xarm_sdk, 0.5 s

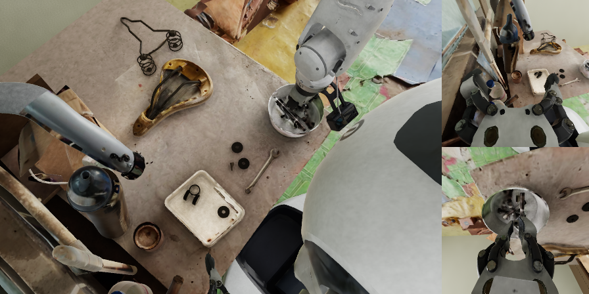R 281 -214 62, 0 0 -100, 7 100 0, 11. L 186 274 258, 97 -12 -20, -13 -99 -5, 120. Camera 123 225 929, 24 -24 -94, -71 -70 0
right.set_servo_cartesian([281.3, -213.9, 62.4, 180.0, 0.1, 176.2])
right.set_gripper_position(79)
left.set_servo_cartesian([186.5, 274.1, 257.6, -166.7, -78.4, -20.6])
left.set_gripper_position(850)

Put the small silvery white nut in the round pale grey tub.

right.set_servo_cartesian([279.7, -214.7, 42.8, 179.8, 0.0, 176.0])
right.set_gripper_position(0)
left.set_servo_cartesian([186.5, 274.3, 257.7, -166.7, -78.4, -20.6])
